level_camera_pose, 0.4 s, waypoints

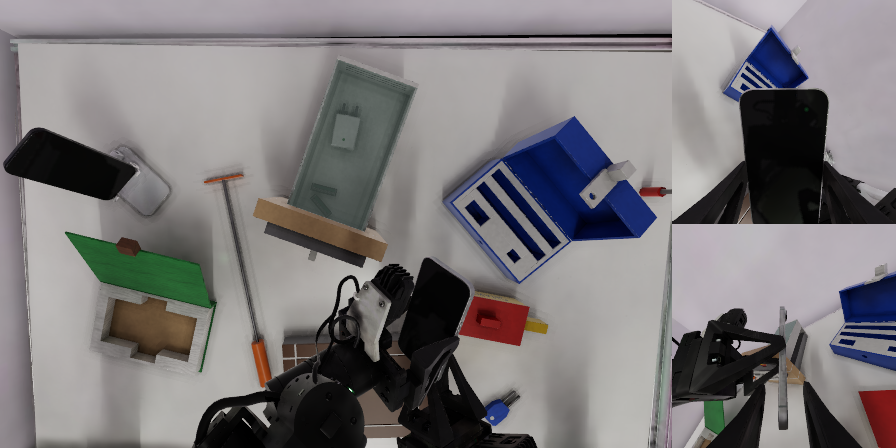R 112 410 -211, -13 7 99, 82 57 6, 40. L 96 407 -152, 84 46 28, 54 -74 -40, 71. Camera 599, -2 100 -8, 100 2 0
R528603197487507599582557506040 L524602212584546528554426460071

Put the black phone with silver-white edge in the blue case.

R528602197487507599582558506000 L524602212584547528554426460059
